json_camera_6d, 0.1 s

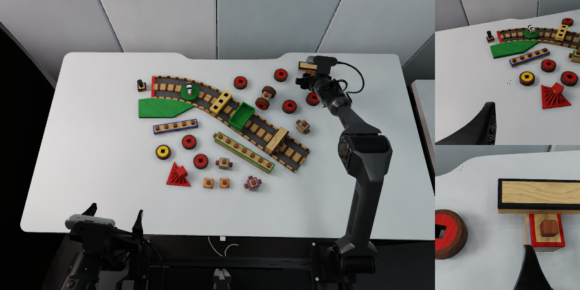R 351 -241 1063, 10 -38 92, 99 13 -5, 47. L -231 155 665, 7 -59 80, 99 16 4, 100. Camera 954, 0 -37 -93
{"right": {"position": [0.351, -0.241, 1.063], "rotation": [0.100, -0.915, -0.392, 0.990, 0.130, -0.050], "gripper": 0.047}, "left": {"position": [-0.231, 0.155, 0.665], "rotation": [0.146, -0.790, -0.595, 0.987, 0.156, 0.035], "gripper": 0.100}}

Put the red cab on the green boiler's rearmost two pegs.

{"right": {"position": [0.352, -0.248, 1.067], "rotation": [0.096, -0.908, -0.407, 0.991, 0.128, -0.050], "gripper": 0.046}, "left": {"position": [-0.231, 0.155, 0.665], "rotation": [0.146, -0.790, -0.595, 0.987, 0.156, 0.035], "gripper": 0.100}}
